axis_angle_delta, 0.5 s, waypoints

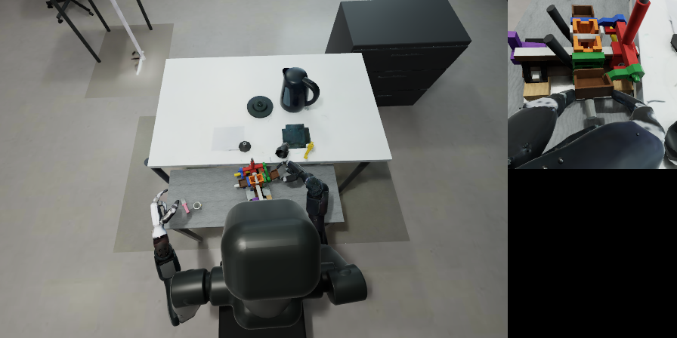R 467 -88 53, -3 78 -62, 99 12 10, 38, tips -1 95 168, -4 155 182, -10 98 117, -31 99 119, -48 100 120. L 330 375 161, 71 -70 2, 63 65 42, 53, tips -7 102 160, -6 177 167, 8 110 110, 33 113 109, 41 114 111. Camera 40 24 1092, 40 1 -92, -2 -100 -2

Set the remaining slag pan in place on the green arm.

right position: -0.1 1.0 -0.6; rotation: 0.66 0.66 -0.35 1.5; gripper: 0.0; thumb: 0.0 0.0 0.0; index: 0.0 0.0 0.0
left position: 0.1 0.0 -0.1; rotation: 0.10 0.64 0.76 0.6; gripper: 5.0; thumb: 0.0 0.0 0.0; index: 0.0 0.0 0.0
